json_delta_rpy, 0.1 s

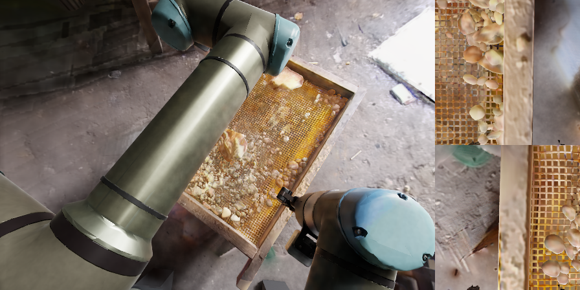R 341 -207 434, 2 -3 -100, 51 86 -1, 48. L 744 -12 444, 3 -3 -100, 52 85 -1, 49. Camera 353 -44 967, 25 8 -96, 7 -100 -6

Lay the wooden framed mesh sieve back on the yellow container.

{"right": {"position": {"x": 0.0, "y": -0.1, "z": 5.6}}, "left": {"position": {"x": -0.2, "y": -0.2, "z": 6.3}}}
